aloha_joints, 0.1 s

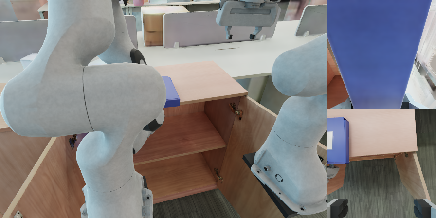R joints 1 -38 -1 -158 3 119 48, 332 -244 727, -1 5 -100, -8 -100 -5, 78. L joints -2 48 -9 -150 -153 77 148, 408 53 434, 83 -56 1, 1 2 100, 35. Camera -304 201 941, 78 -20 -59, -24 -97 0
[-0.029, 0.831, -0.163, -2.619, -2.675, 1.348, 2.581, 0.45, 0.010, -0.661, -0.012, -2.749, 0.046, 2.081, 0.845, 0.99]

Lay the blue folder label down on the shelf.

[0.063, 0.471, -0.181, -2.813, -2.470, 1.497, 2.311, 0.00, 0.010, -0.671, 0.043, -2.704, 0.173, 1.984, 1.096, 0.99]
